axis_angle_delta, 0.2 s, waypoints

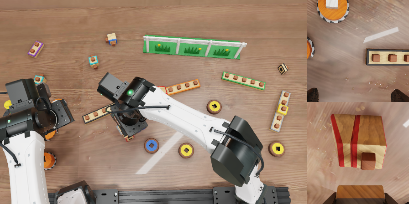R 217 124 117, -10 26 -96, -85 -53 -6, 31. L 242 311 164, 37 1 -93, 40 -91 15, 57. Camera 20 38 903, 33 -1 -94, -2 -100 0

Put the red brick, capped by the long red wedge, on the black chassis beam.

right position: -0.1 -0.1 -0.5; rotation: -0.33 0.94 0.03 0.5; gripper: 0.0
left position: -0.1 0.3 0.1; rotation: 0.94 0.32 -0.09 0.6; gripper: 5.8
